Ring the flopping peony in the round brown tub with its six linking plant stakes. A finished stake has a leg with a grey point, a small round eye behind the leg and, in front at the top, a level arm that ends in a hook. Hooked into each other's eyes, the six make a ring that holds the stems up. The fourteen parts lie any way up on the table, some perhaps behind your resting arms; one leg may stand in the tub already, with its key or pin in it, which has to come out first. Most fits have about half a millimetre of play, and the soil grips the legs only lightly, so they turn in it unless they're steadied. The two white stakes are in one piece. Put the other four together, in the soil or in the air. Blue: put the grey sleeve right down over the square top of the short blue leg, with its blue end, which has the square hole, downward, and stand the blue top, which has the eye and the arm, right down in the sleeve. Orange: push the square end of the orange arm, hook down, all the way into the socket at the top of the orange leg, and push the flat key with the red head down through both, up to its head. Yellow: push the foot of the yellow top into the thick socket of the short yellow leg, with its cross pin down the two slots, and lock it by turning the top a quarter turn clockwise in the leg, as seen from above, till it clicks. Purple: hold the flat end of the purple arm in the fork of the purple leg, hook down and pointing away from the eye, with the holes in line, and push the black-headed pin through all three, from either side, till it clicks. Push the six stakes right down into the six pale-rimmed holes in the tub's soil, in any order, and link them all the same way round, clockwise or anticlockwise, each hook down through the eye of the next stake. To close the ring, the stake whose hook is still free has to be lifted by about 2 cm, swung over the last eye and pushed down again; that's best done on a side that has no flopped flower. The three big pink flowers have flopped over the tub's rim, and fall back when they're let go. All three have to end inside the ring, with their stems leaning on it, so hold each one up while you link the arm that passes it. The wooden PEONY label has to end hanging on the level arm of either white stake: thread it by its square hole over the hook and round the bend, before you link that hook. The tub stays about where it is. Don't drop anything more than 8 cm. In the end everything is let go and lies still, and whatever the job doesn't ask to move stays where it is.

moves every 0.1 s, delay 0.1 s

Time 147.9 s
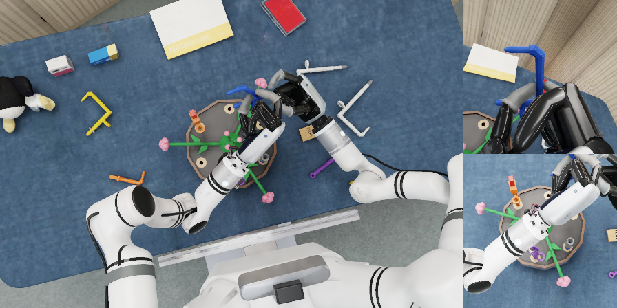C585 R523683298432428490479507597027e613661248 L511674297491531595585453523009e454652238

hold
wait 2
R497499499
R494498499
R495498499
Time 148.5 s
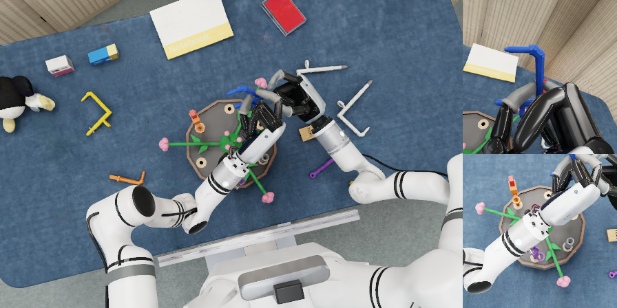C585 R522683298431428490479507597027e613661248 L512674297492531595585453523009e455652238

R495498499
R494499499500501500500
R495499499
R495499499
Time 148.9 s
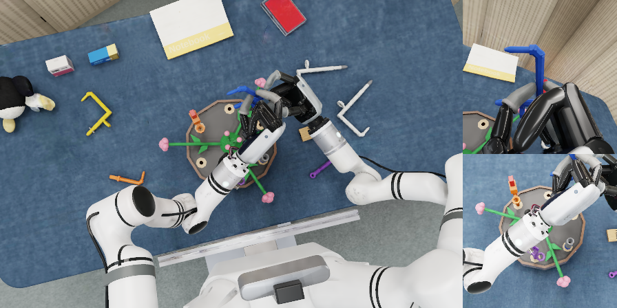C585 R520683297431428491480507598027e612662248 L512674297492531595585453523009e455652238

R494498499
R495498499
R495499499
R494499499
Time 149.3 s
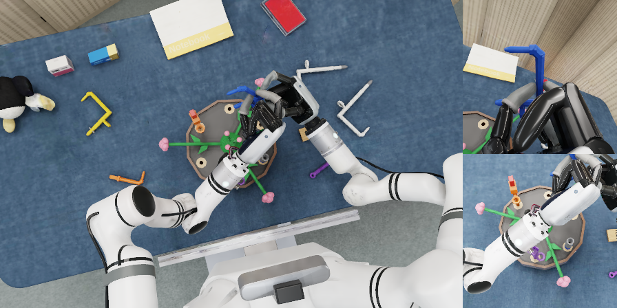C585 R518682297431428491480507598027e611663248 L511674297492531595585453523009e455652238

R495499499
R496499500
R495499500
R495499499
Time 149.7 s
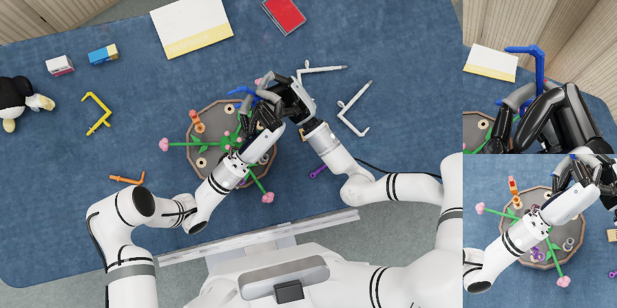C585 R516682297431428491480507598027e611663248 L511674297492531595585453523009e455652238

R496499499
R498499500
hold
hold
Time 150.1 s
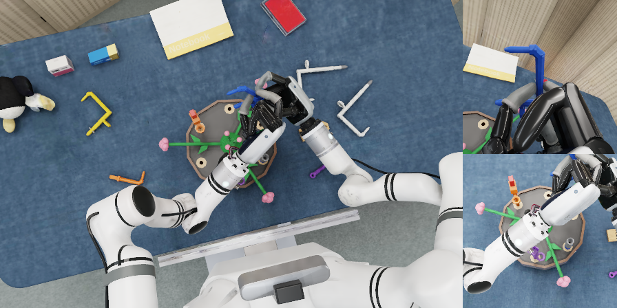C585 R515682297431428491480507598027e610664248 L511674297492531595585453523009e455652238

hold
R500500500501500500476
R500500500501500500476
R500500500500500500495
R500500500500500500495
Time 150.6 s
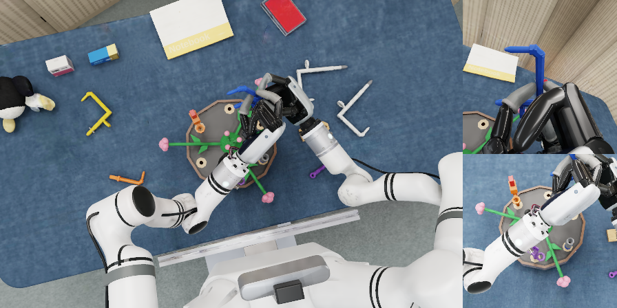C585 R515682297431428491480507598010e610664248 L512674297492531595585453523009e455652238

R500500500500500500495
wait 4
L500500500500500500524
L500501500500500500524
L500501500500500500512
L500500500500500500505
hold
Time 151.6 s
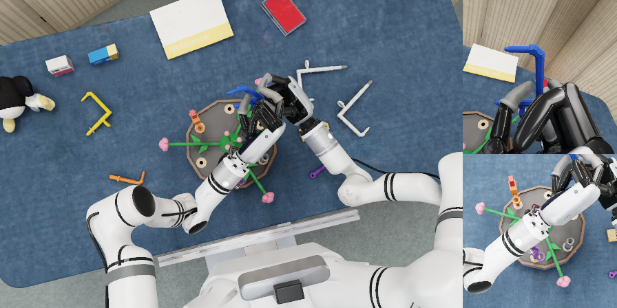C585 R515682296431428491480507598010e610664248 L512674297492531595585453523021e454652238

hold
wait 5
R508506510500503496495 L499495486500501501528
R515512521500505492495 L497490472500502501528
R518513525499506492495 L497489471500503500514
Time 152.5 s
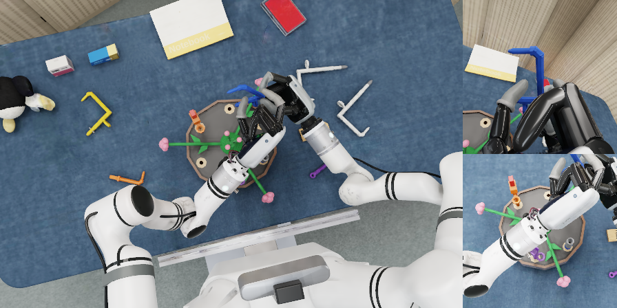C585 R517683299429430492482507598010e611663248 L511673293492531595586454522039e454651238

R521513517500503489495 L495504474500506502505
R525515509500500486495 L493518474500509504500
R524513506500500488495 L494520478500508505500e484509490
R520512499501499489495 L495520478500508505500e483510489
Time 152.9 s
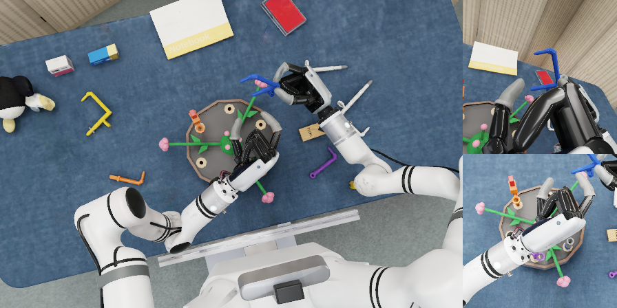C585 R526689305418443495487509599010e616656249 L509675282500531595589457514046e450652237

R519512494503497487495 L494523476501510505500
R517511494503497489495 L495522479501509505500
R514509491503496490495 L495521478500508505500
R513510486504494488495 L494523475500509505500
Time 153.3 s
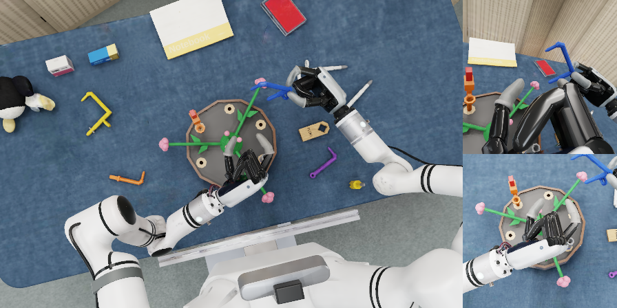C585 R533693303410457489485508599010e621650249 L507684273510530595593463502046e445655233

R512509488505494490495 L494521478500509504500e485509487
R511508487505494491495 L494520477499508504500e484509485
R511507486505494490495 L492522475500509505500
R511505488505495491495 L493521477500508504500
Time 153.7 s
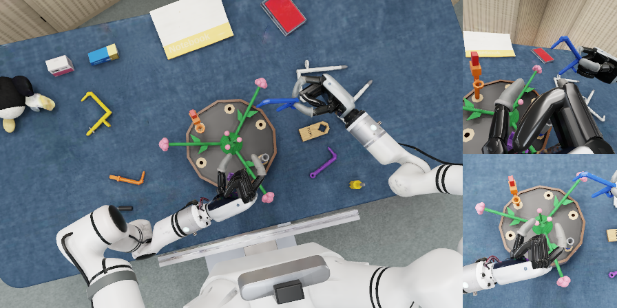C585 R537697298406472479477504597010e624645249 L505693263520531593595469491046e440659228

R509504488505493491495 L494521478500508504500
R508504488505492490495 L494524476499509505500
R506502490505493491495 L494522479499508505500e490507486
R505501489505491491495 L495522483498507506500e490505488
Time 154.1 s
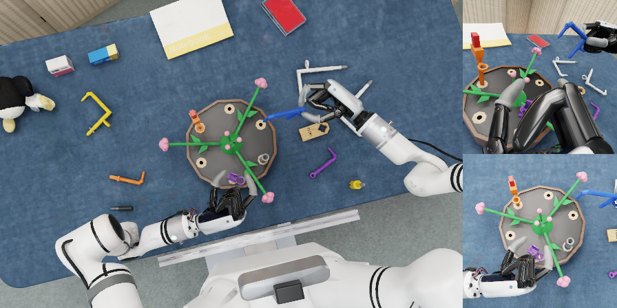C585 R541699293406487468468500595010e626638249 L502702254529534590594475479046e438662224

R505501488506488489495 L494525487498506508500
R505500489507486488495 L495525490498506508500
R505499489506486489495 L497522492498505507500
R504498489506486489495 L497523493497505507500
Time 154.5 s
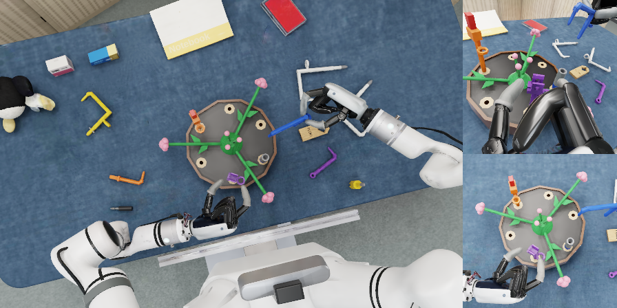C585 R543699288412504452452498588010e625630252 L500711249533539586594483472046e436664221

R504498490506486488495 L497525493497505509500
R504498491506486489495 L502530491499505511500
R503498490506487490495 L507533490499506512500
R502499494504491493495 L507524493499504508500
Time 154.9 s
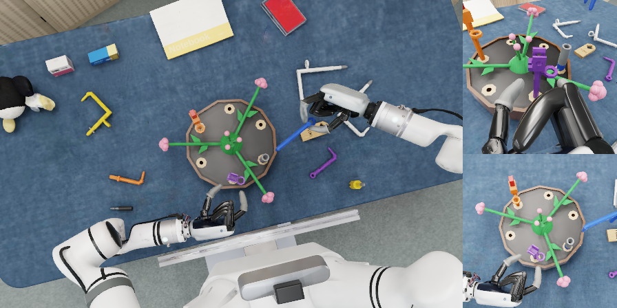C585 R544698284426522437435500576010e622621255 L500722246533547582594495465046e437665221

R501499498501497497495 L512520492501503507500e501501500
L519522489502503509500e503500502
L520523488502503509500
L512514493501502506500
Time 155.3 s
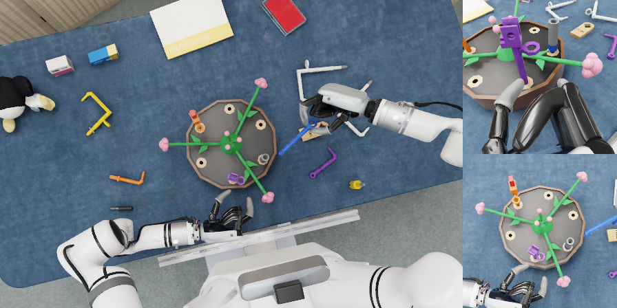C585 R545697283430526433431501573010e621617255 L505731242531549581592506461046e438665222

L510510493500501505500
L511510493500501505500
L510510492499501505500
L509508494500501504500
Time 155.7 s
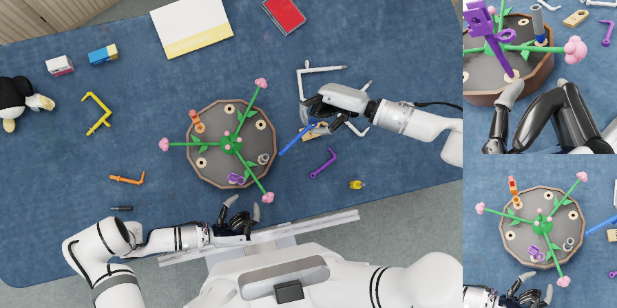C585 R545697283430526433431501573010e621617255 L510735239529551581590513459046e440665223

L507507495500501503500
L506506496500501503500e496499498
L506505496e495498498
L504505497500500503500
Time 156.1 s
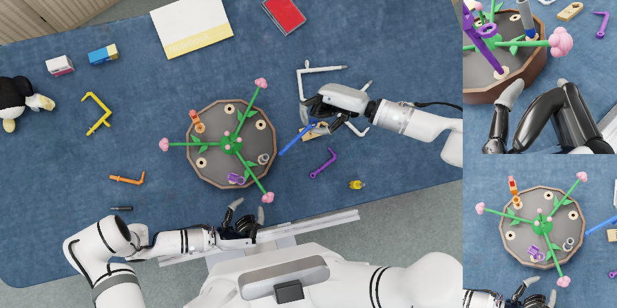C585 R545697283430526434431501573010e621617255 L513738237528553580589517458046e441665224

L505505496
L504504497500501502500
L502502499
hold
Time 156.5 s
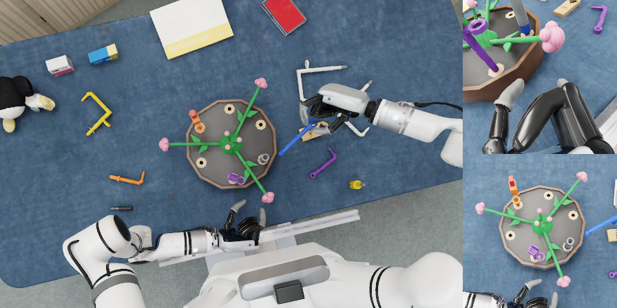C585 R545697283430526434431501573010e621617255 L515739235527553580588519457046e441664224

hold
hold
L504496507
L508491514
L509488518
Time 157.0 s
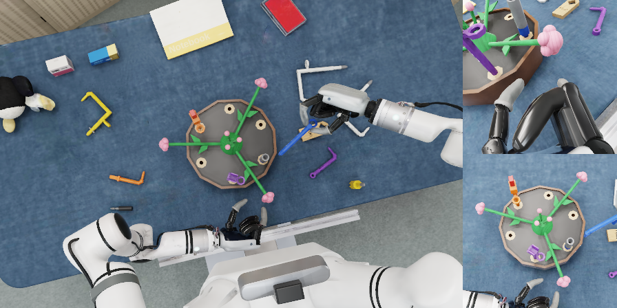C585 R545697283430526434431501573010e621617255 L516738237527553580588519457046e441663226

L509488517
L505484512497500501500
L501481508495500502500
L497479508495500502500
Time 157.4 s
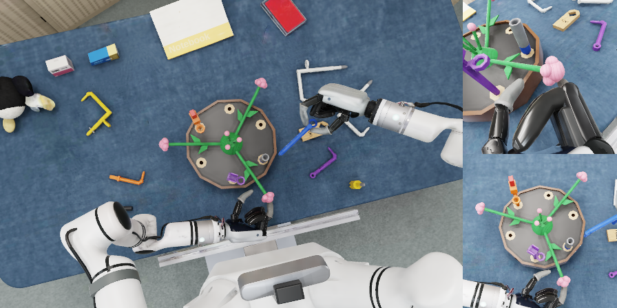C585 R545697283430526434431501573010e621617255 L519732242527556578588519456046e442656231

L496479508494499502500
L495479509494499502500
L495480509494500502500
L494480511495500502500
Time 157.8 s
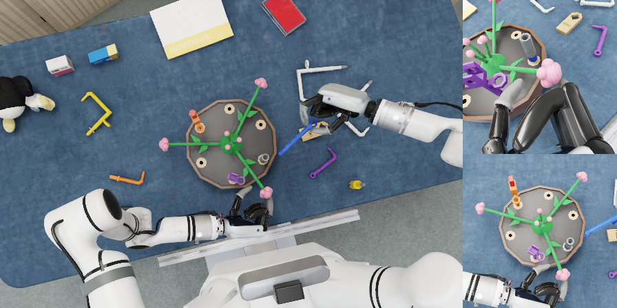C585 R545697283430526434431501573010e621617255 L517723245525564573588517455046e442644237

L493480511495500502500e498468506
L492481512494500502500e499469505
L493481513495501502500
L493481514495501502500
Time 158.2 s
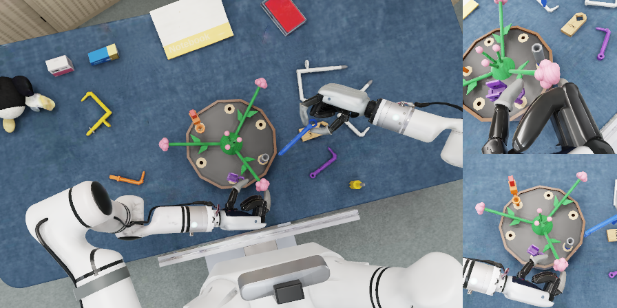C585 R545697283430526434431501573010e621617255 L515715249523571567587515454046e442631240

L492482513494500502500
L491484514495500502500
L490485515495501501500
L490486516495501502500
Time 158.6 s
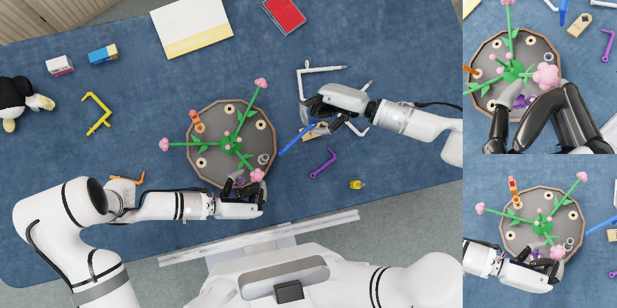C585 R545697283430526434431501573010e621617255 L511709255521578559587512453046e445620241

L490486516495500502500
L489487517495500502500
L489488518495501502500
L489490518495501501500
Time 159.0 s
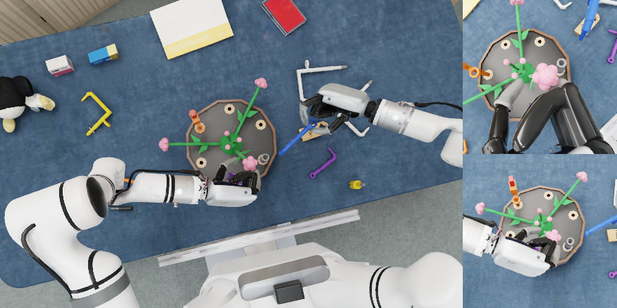C585 R545697283430526434431501573010e621617255 L507703261519583552587510452046e447614241

L489491518495501501500
L493495510
L494496509498501501500
L492497510496500501500
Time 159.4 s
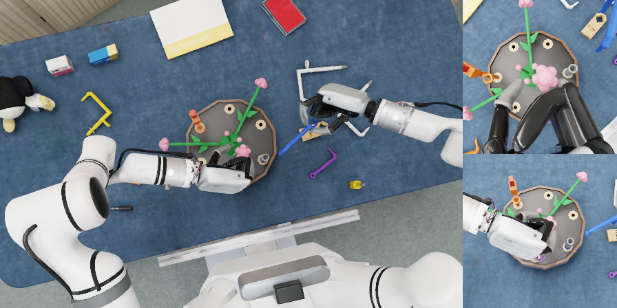C585 R545697283430526434431501573010e621617255 L503700267518587546587508451047e448612241

L493497511497500501500
L497499504
L497500504499501501500
L496500505498500501500
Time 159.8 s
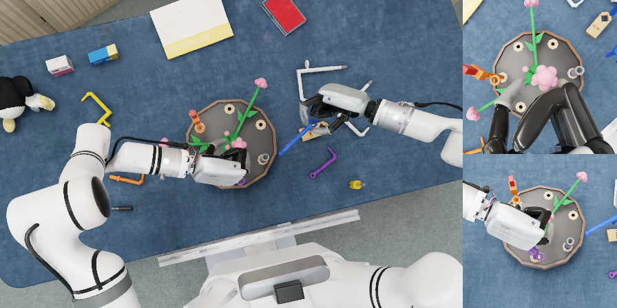C585 R545697283430526434431501573010e621617255 L501699271517589543587507450047e449613241

L496499506498500501500
L496499505
L496499505498501500500
L495500505497500500500
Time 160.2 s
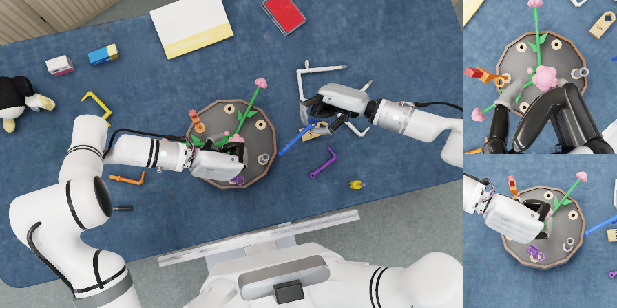C585 R545697283430526434431501573010e621617255 L500699274517590541586507450047e449613242

L497501502
hold
hold
hold
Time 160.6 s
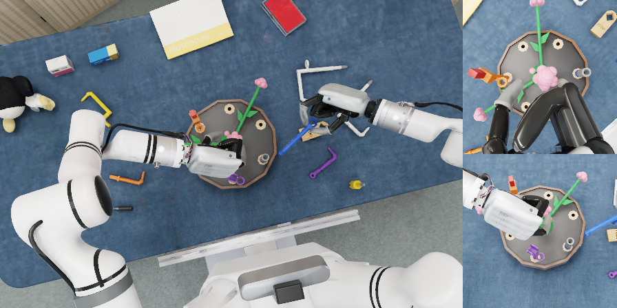C585 R545697283430526434431501573010e621618255 L499699275516590539587506450047e449614242

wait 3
R488505492
R476509484
R475507483
R476506484
R475508484
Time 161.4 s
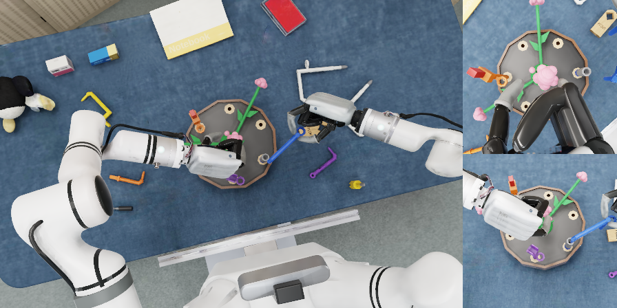C585 R537701278430528434431501573010e621620256 L499699274516591539587506450047e449615242

R475506483
R480505487
R484504489
R487504491
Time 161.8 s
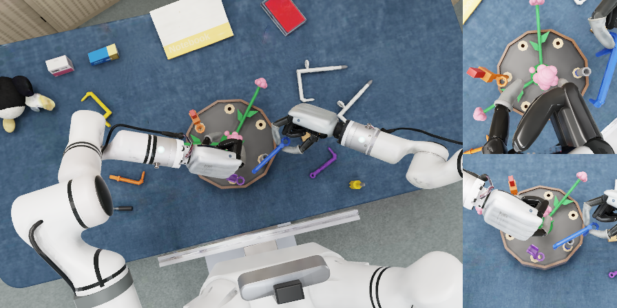C585 R529704272430527434431501573010e621626256 L499699274516591539587506450047e449615242

R489502493
R491502494
R493501496
R494501497
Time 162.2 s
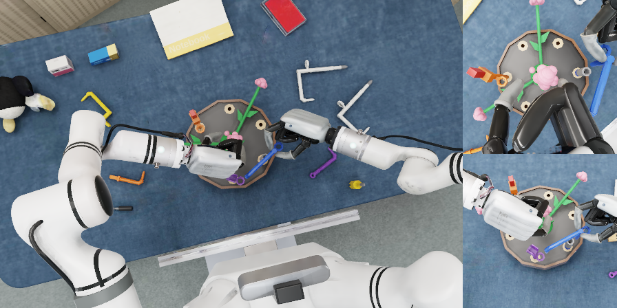C585 R525705270430527434431501573010e621629256 L499699274516591539587506450047e449615242

R494501497
R493501495
R493501495
R495500497
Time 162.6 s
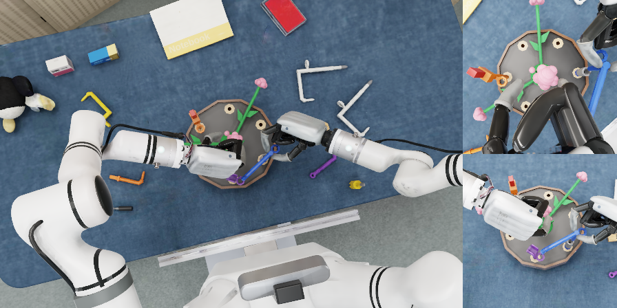C585 R523706268430527434431501573010e621630256 L499699274516591539587506450047e449615242

R497500499
hold
hold
hold
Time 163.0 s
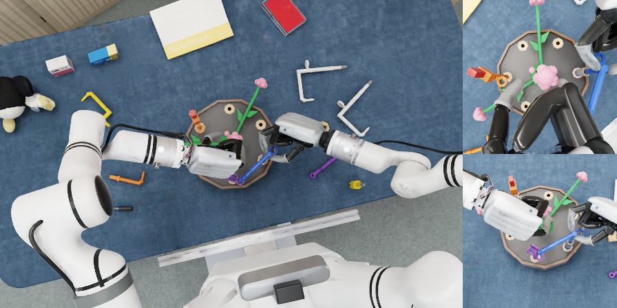C585 R522706268430526434431502573010e621631256 L499699274516591539587506450047e449615242

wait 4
R501503500
R501505499501500501495
R501504499
R500503499
R500502500
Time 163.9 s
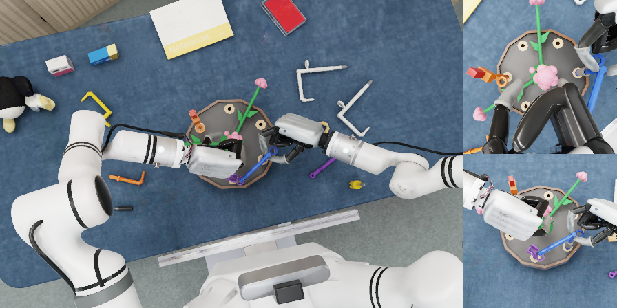C585 R522707268430526434431500573010e620633256 L499699274516591539587506450047e449615242

R501502500
R501502500
hold
R500502500
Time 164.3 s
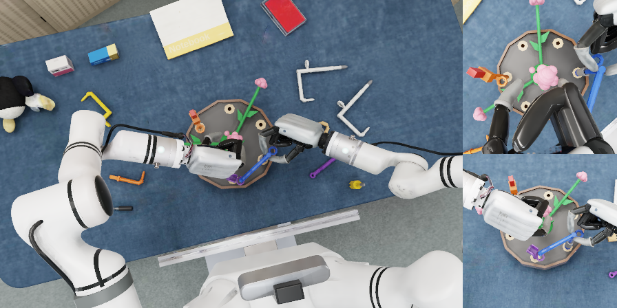C585 R522708268430526434431500573010e620634256 L499699274516591539587506450047e449615242

R500502500
R500502500
R500502500
R500504500
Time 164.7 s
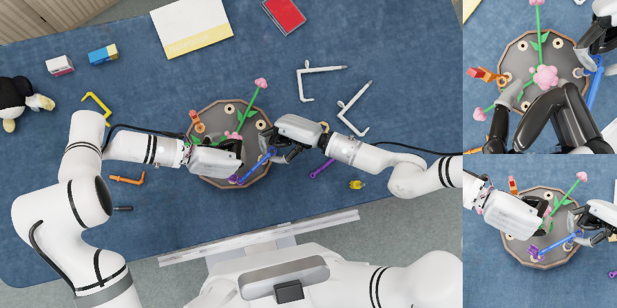C585 R522709268430526434431500573010e620635256 L499699274516591539587506450047e449615242

R500506500
R500505500
R500505500
R500505500
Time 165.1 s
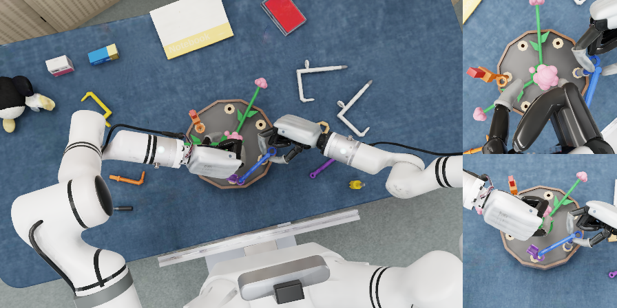C585 R522711268430526434431500573010e620636256 L499699274516591539587506450047e449615242

R501505499
R500500500
hold
hold
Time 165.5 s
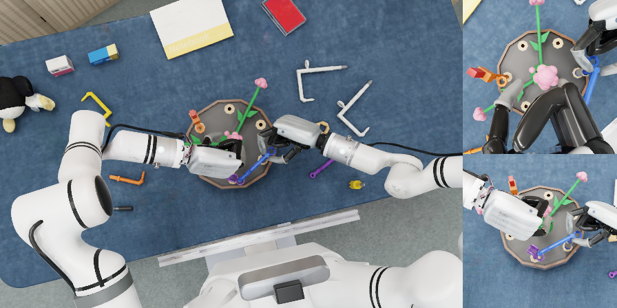C585 R522712268430526434432500573010e619637256 L499699274516591539587506450047e449615242

hold
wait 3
R500500500500500502495
R501500500
R502502499
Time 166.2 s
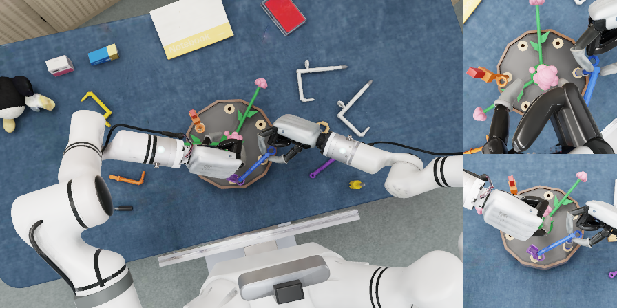C585 R522711268430525434431499573010e619637256 L499699274516591539587506450047e449615242

R502503499
R501503499
R501502500
R501502500
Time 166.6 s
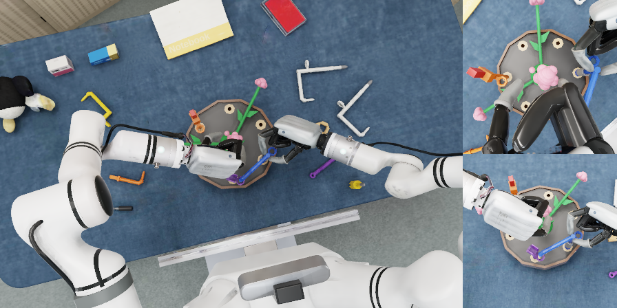C585 R522712268430525434431499573010e619638256 L499699274516591539587506450047e449615242

R500503499
R500503499
R500502500
R500502500
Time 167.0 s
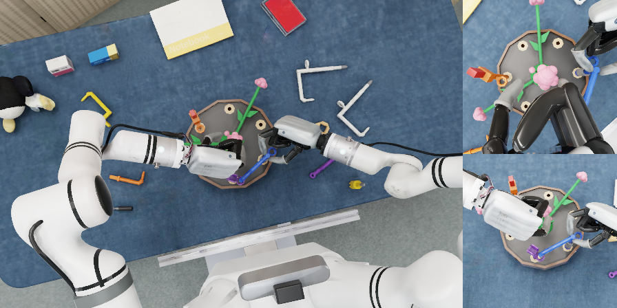C585 R522713268430526434431499573010e619639256 L499699274516591539587506450047e449615242

R500502499
R500504499
R501506500
R500500500
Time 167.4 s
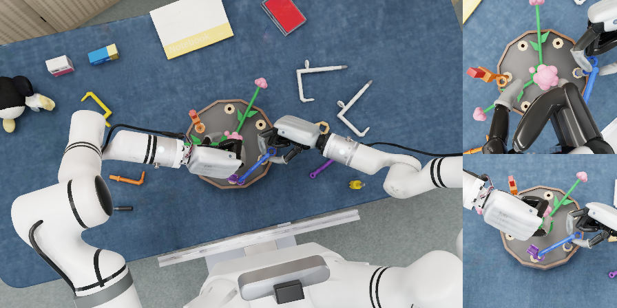C585 R522713268429525434432499573010e619640256 L499699274516591539587506450047e449615242

R500500500
hold
hold
hold
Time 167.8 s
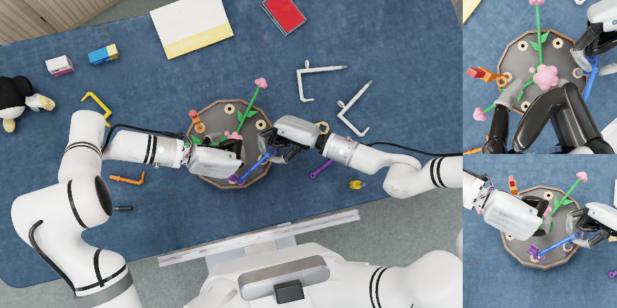C585 R522714268429525434432499573010e619640256 L499699274516591539587506450047e449615242

hold
R500500500501500501495
hold
R501501500
R502502500
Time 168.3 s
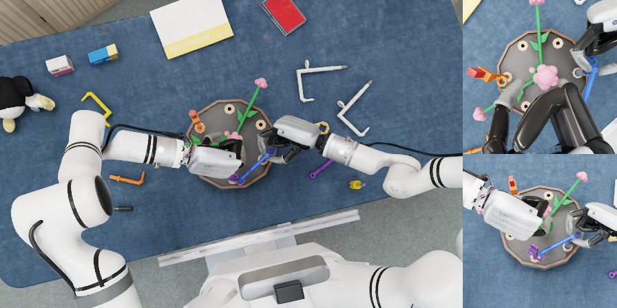C585 R522714268429525434431498573010e619640255 L499699274516591539587506450047e449615242

R502502499
R501503499
R501504499
R501504499
